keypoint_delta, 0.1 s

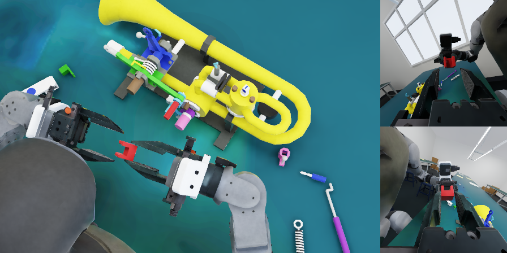R -82 692 223, -94 -6 34, 34 -34 88, 24. L -120 703 240, 89 -19 -41, -33 36 -87, 41. Camera 949, 0 93 36, 100 0 0

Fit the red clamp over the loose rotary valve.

R500500500506494516494506483 L506500496501497504498500496
